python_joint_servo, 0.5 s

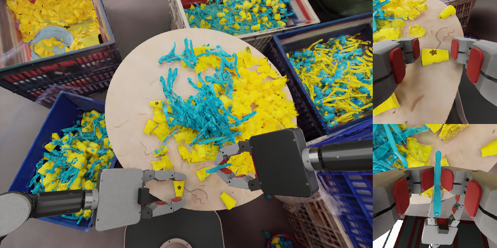R joints -64 82 -133 89 43 -82 -55, 411 -150 81, 2 49 -87, -99 -11 -8, 11. L joints -108 -96 125 -52 -68 53 98, 346 -25 24, -1 -84 -54, -99 10 -13, 66. Camera 393 9 668, 27 -10 -96, -7 -99 9
right.servo_j([-1.125, 1.430, -2.317, 1.559, 0.755, -1.423, -0.952])
right.gripper.move(0.011)
left.servo_j([-1.880, -1.684, 2.174, -0.911, -1.186, 0.926, 1.702])
left.gripper.move(0.066)

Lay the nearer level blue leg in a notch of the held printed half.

right.gripper.move(0.010)
left.servo_j([-1.884, -1.687, 2.176, -0.903, -1.186, 0.924, 1.707])
